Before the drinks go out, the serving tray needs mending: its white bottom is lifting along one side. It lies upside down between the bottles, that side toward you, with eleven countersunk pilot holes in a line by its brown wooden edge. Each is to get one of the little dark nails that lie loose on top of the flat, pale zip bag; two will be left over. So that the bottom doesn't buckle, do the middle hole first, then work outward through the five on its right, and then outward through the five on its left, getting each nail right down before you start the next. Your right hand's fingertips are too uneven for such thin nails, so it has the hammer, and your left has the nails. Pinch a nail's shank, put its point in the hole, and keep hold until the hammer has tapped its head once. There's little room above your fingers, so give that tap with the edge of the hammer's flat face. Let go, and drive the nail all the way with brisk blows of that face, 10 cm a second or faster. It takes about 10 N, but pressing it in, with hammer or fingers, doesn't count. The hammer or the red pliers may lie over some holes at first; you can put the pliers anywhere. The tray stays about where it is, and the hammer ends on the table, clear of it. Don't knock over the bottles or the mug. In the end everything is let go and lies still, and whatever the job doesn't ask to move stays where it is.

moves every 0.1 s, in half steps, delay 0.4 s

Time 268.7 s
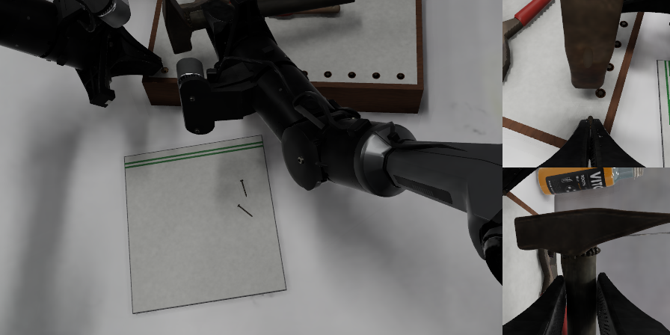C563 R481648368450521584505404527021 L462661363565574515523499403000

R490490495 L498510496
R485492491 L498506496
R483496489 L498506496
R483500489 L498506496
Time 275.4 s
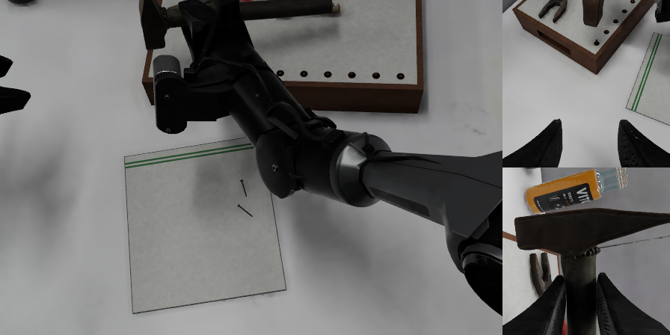C563 R475648367451518585510404526021 L431640345555574539552507415039

R514430501485496543490
R508472501493498515490
R500528500503498484490
R494576494507498457490
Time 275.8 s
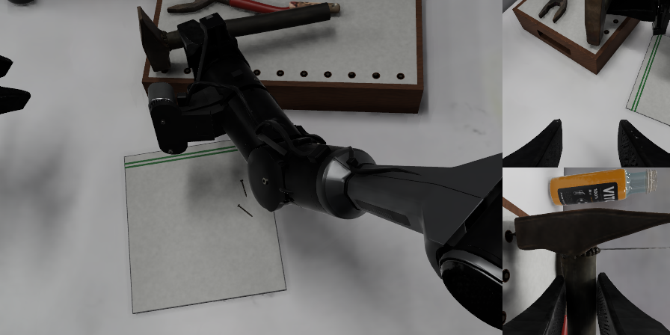C563 R474651366451520585508404527021 L431640345555574539552507415039

R487598489506500449490
R493544492501500480490
R502478500495498512490
R512452501486496533490
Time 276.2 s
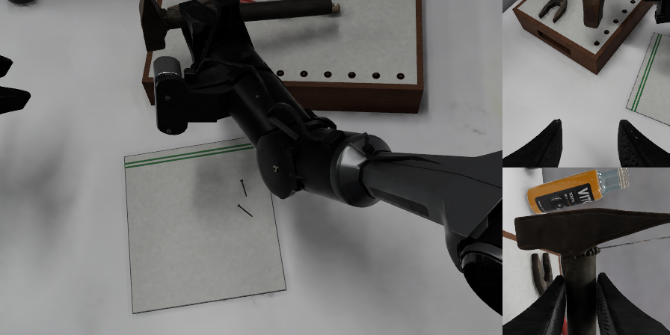C563 R475649367450519585509404526021 L431640345555574539552507415039

R516430501485496543490
R510474501495498514490
R500528500503500484490
R494574494507500457490
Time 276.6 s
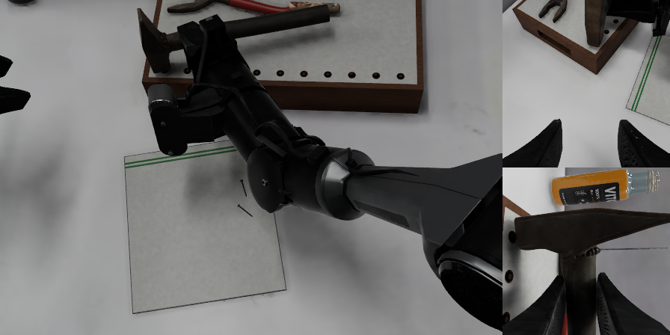C563 R474653366451520585505404526021 L431640345555574539552507415039

R487590491507498453490
R487572489503498464490
R492522495501498486490
R500504496496496496490
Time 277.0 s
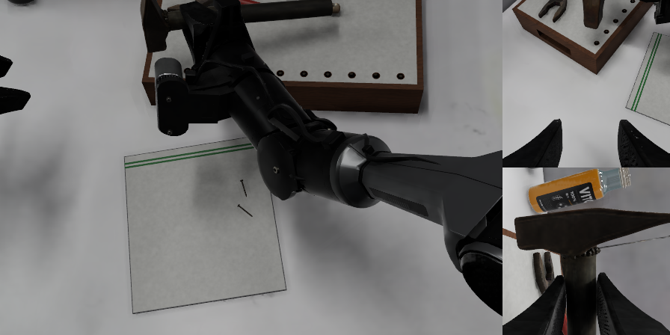C563 R475650367451519585509404526021 L431640345555574539552507415039

R504498500492498505490
R504492500490498507490
R504486500492496507490
R504482502494496506490
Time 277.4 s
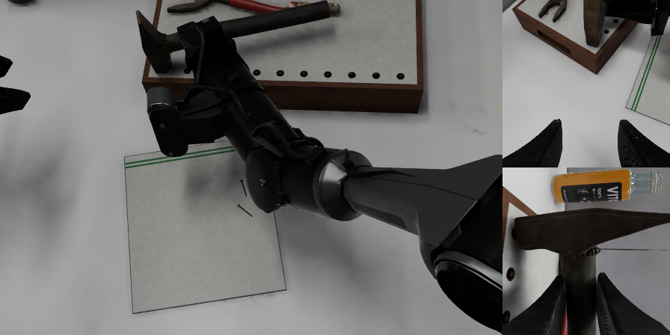C563 R474654366453521586499403523021 L431640345555574539552507415039

R506482504496498506490
R506486502494498504490
R506486502494498504490
R506488500494498502490
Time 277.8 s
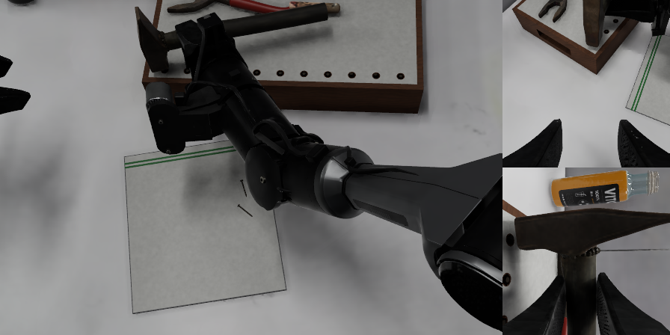C563 R473652366452521585503403525021 L431640345555574539552507415039

R506494500
R504500500
R504504500
R504504498
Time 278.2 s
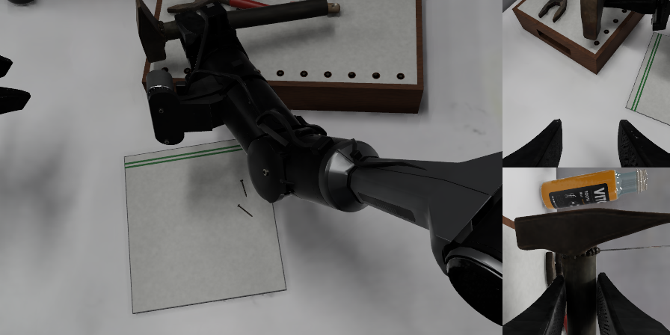C563 R473649367451520585507404526021 L431640345555574539552507415039

R504504500
R504504500
hold
hold
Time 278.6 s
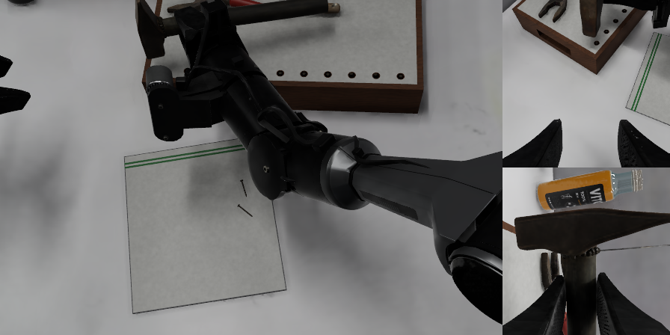C563 R474649367451520585508404527021 L431640345555574539552507415039

hold
hold
hold
R506486496497500516490
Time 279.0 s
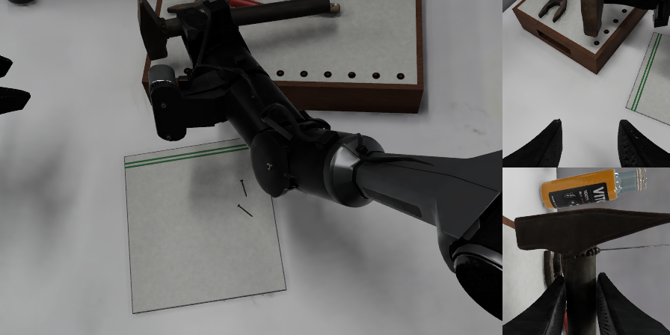C563 R474649367450521584507404528021 L431640345555574539552507415039

R512472493494500532490
R506502496499500514490
R498534500507502487490
R490564499513502463490
R488588497515502453490
R492536497507500483490
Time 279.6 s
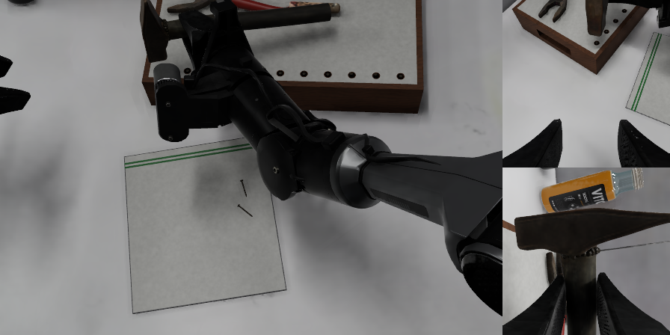C563 R475648366448520583514406532021 L431640345555574539552507415039

R500478500499500514490
R508456501488500535490
R512432503487500545490
R504470506497500518490
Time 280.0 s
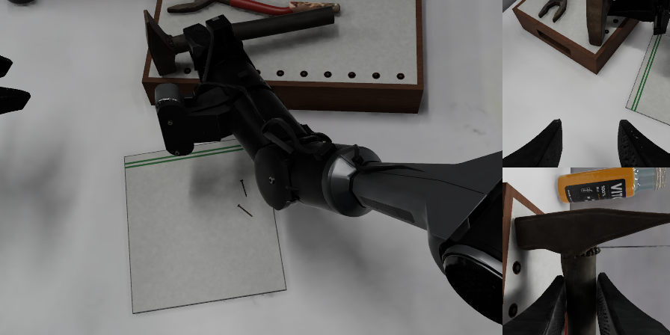C563 R475654366452522585499403525021 L431640345555574539552507415039

R496522502505500486490
R488568497511500461490
R485584493511500455490
R483570491508500465490
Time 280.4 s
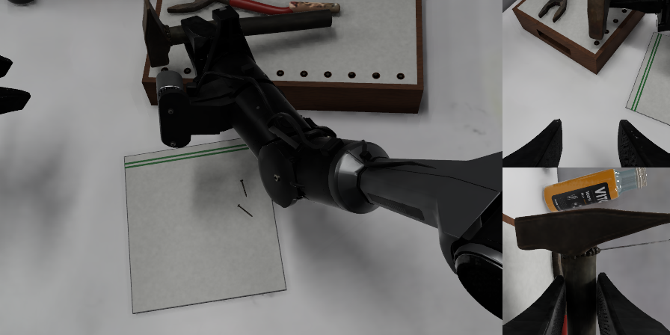C563 R475648366448518584517407531021 L431640345555574539552507415039

R492498501502500498490
R501460508491500519490
R505468508489500521490
R502472506495500514490
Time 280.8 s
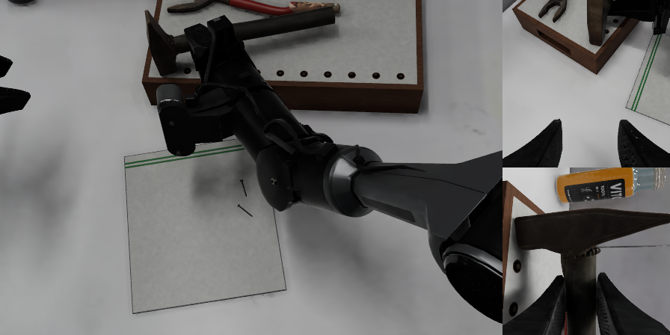C563 R475654366452521585499403524021 L431640345555574539552507415039

R502484504500500506490
hold
hold
hold
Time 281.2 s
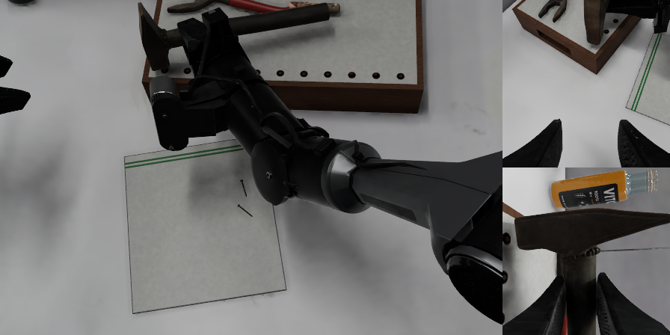C563 R474651367450521584507404528021 L431640345555574539552507415039

R510480493496500502490
R517456485492498503490
R530452474478496504490
R538456467468494504490
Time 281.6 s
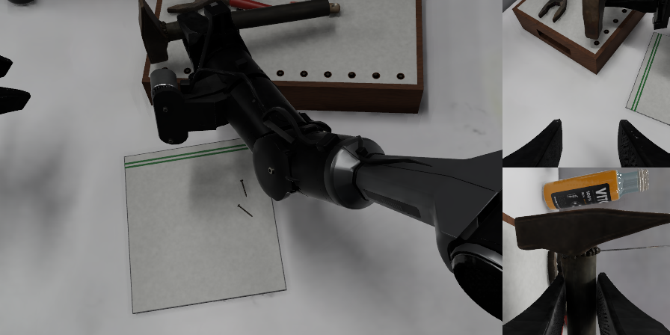C563 R474650367450521584507404528021 L431640345555574539552507415039

R545474459458494503490
R549494454452494499490
R550512448450494498490
R552520446448496498490
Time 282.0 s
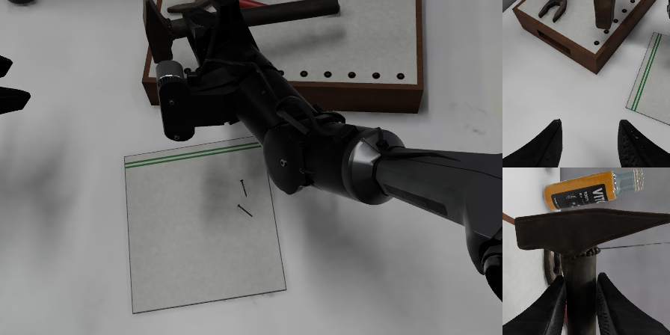C563 R478643363448528581508408537021 L431640345555574539552507415039

R554526444448498498490
R554528444450500496490
R554532442450500496490
R554536442447502494490
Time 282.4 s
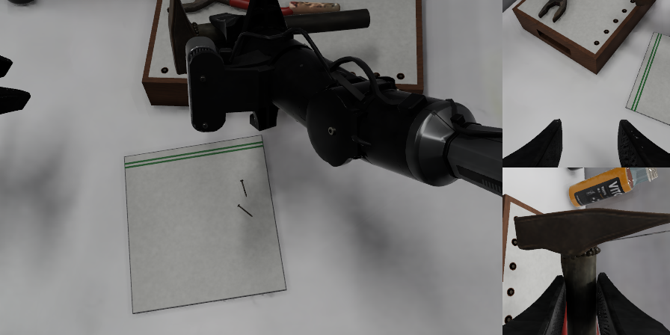C563 R487641354446548569507420560021 L431640345555574539552507415039

R554540442447502492490
R554544442445504492490
R552550440447506492490
R552552440445506490490
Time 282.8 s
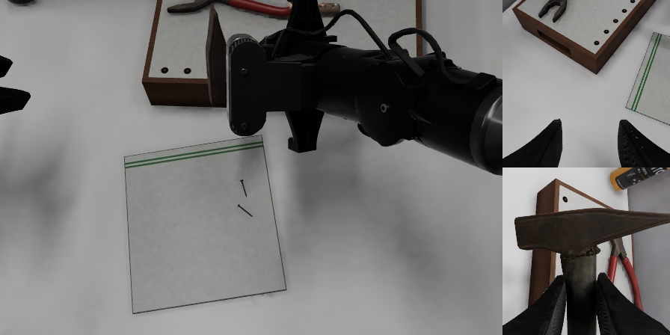C563 R495643347447563557506436577021 L431640345555574539552507415039

R550556440445506490490
R548556438445506488490
R544558443445506488490
R540560443445508488490
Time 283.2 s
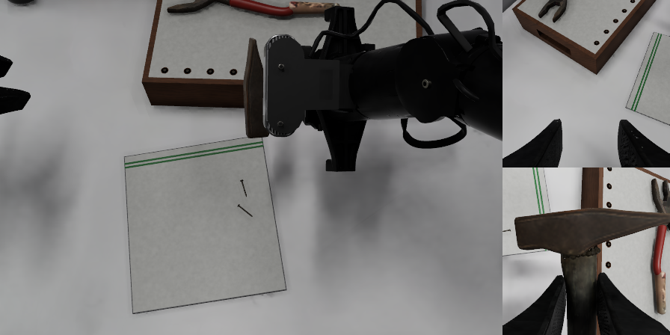C563 R505648337452579537506461592021 L431640345555574539552507415039

R538566445445508486490
R536570445443508486490
R532570450447506488490
R527566454453504489490
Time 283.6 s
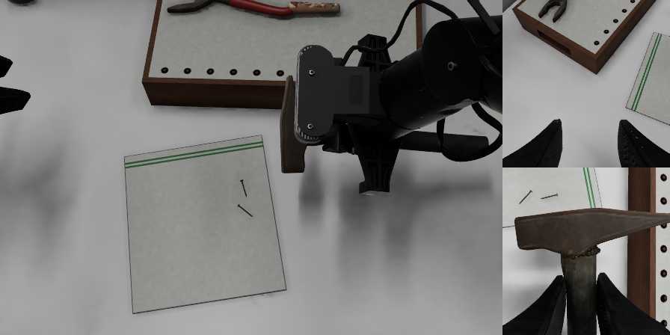C563 R513655329458589518508484598021 L431640345555574539552507415039

R521558456459504491490
R511538463470502494490
R508534465474502496490
R506532470476500496490
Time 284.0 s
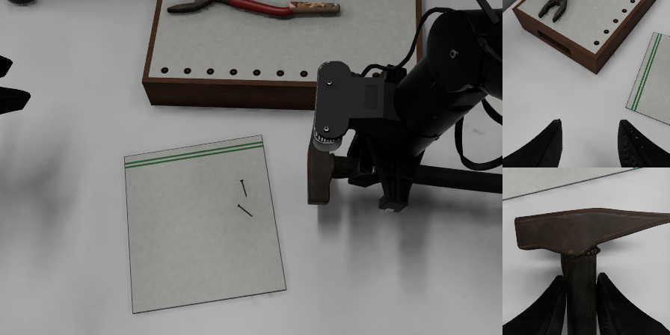C563 R518663325465594501512504599021 L431640345555574539552507415039

R506534470478500496490
R506534468478500496490
R506532468478500496490
R506532468478502496490
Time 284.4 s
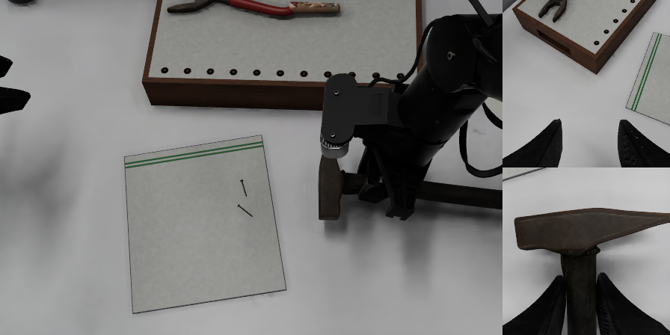C563 R521668323467594493514512598021 L431640345555574539552507415039

R506532468478502496490
R506528468478500496490
R504522470480500497490
R504518470482500497490
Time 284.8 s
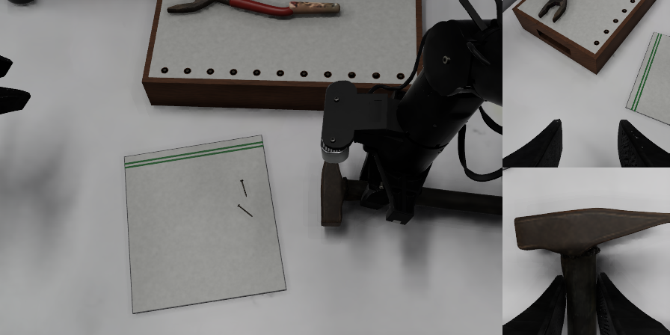C563 R521671322469595490515515598021 L431640345555574539552507415039

R502514470482500499490
R502514470482500499490
R502514470484500499490
R502514470482500499490
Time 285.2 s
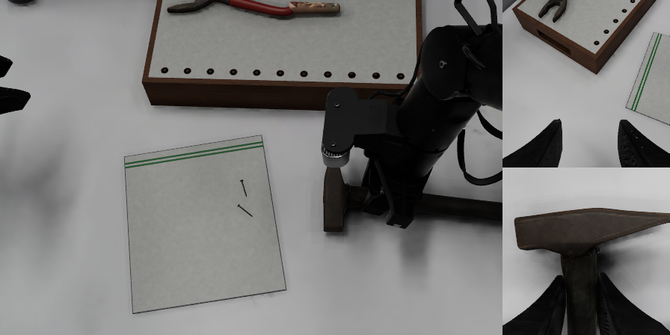C563 R522673322470595489516516597021 L431640345555574539552507415039

R500512474484500499490
R501508480488500499490
R499502490
hold
hold
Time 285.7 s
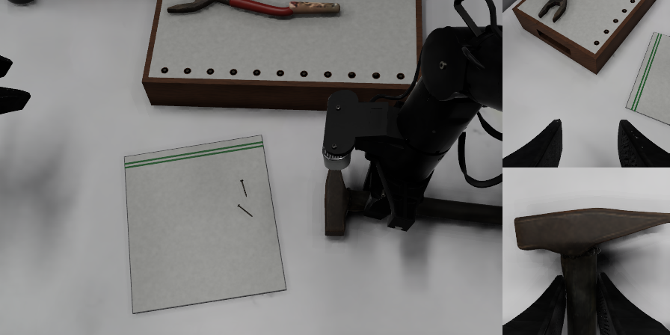C563 R522674320470594484516521596021 L431640345555574539552507415039

R498506500
R498512500
R498512500
R500516502
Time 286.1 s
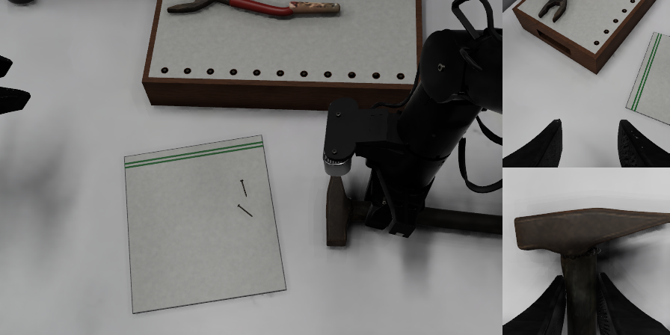C563 R522675318471594482516524596021 L431640345555574539552507415039

R500522502
R500528502
R500532502
R500500500
hold
R500504500
R500504502
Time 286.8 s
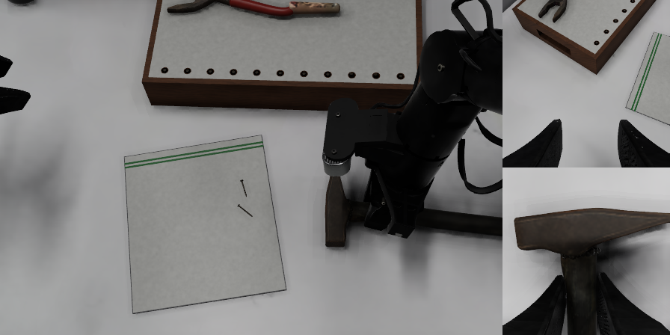C563 R522675318470594481516524596021 L431640345555574539552507415039

R500504502500500500516
R500504502500500500516
R500504502500500500512
R502506498
R502506496
R502506498
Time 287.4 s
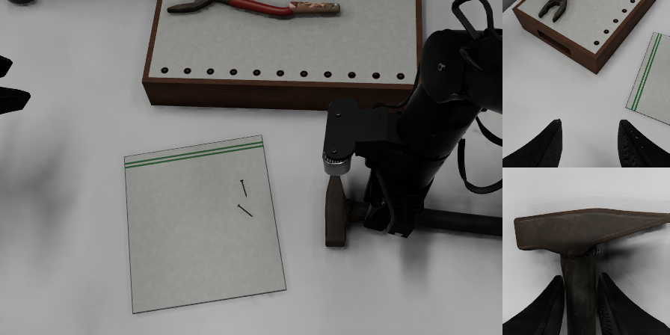C563 R522674319470594482516524596034 L431640345555574539552507415039

R506480500
R510454501
R512430503506500502512
R517416509514502505512
R517414511519504507506
R521418507519504507500
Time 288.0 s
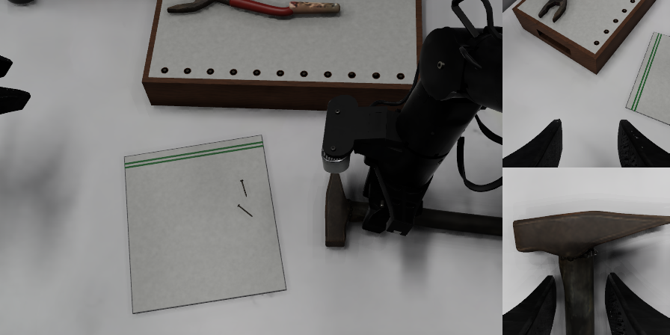C563 R522673318470593481516525595034 L431640345555574539552507415039

R518450499510502503500
R514478493
R509496491
R509502491
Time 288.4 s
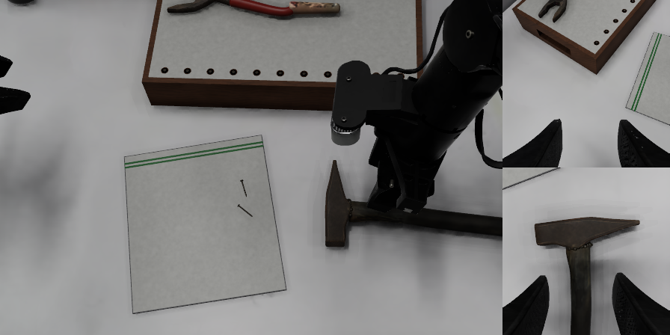C563 R523658321465593491518516597044 L431640345555574539552507415039

R509502491
R507500491
R508500493
R506500498
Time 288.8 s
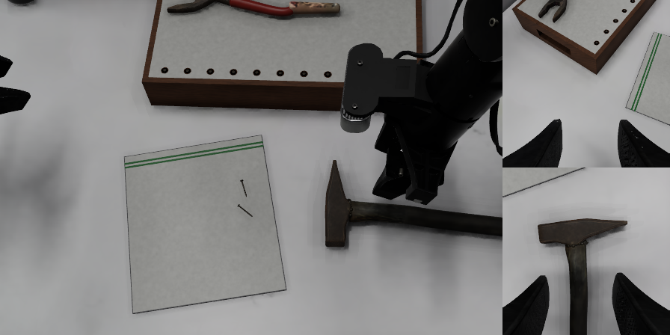C563 R524655322464593493518514597044 L431640345555574539552507415039

hold
hold
hold
hold
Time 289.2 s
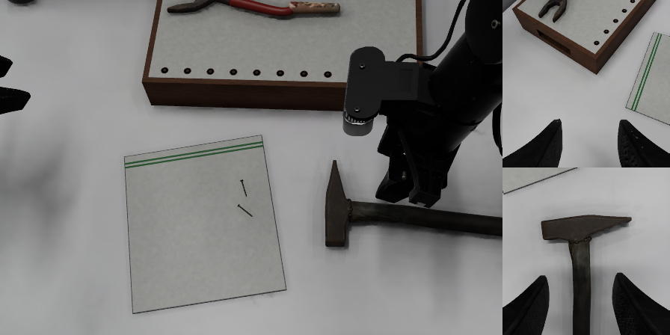C563 R524656321464593493518514597044 L431640345555574539552507415039

hold
hold
hold
hold
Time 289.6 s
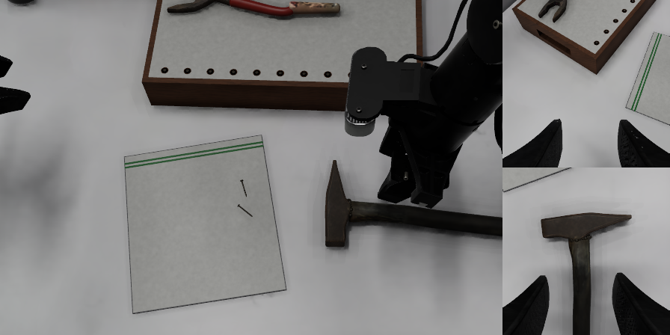C563 R525656321465593493518514597044 L431640345555574539552507415039

hold
hold
hold
hold
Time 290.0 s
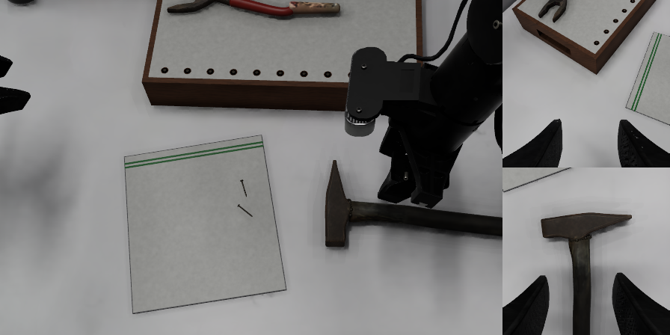C563 R525656321465593493518514597044 L431640345555574539552507415039

hold
hold
hold
hold
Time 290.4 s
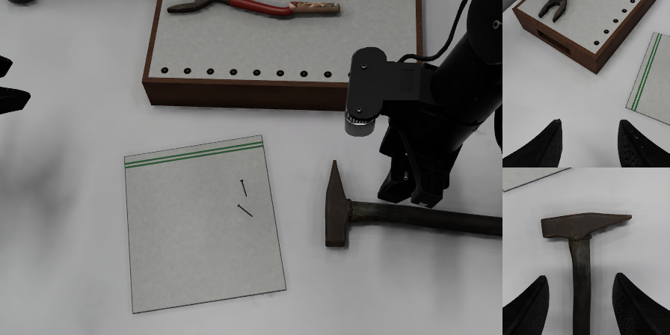C563 R525656321465593493518514597044 L431640345555574539552507415039

done
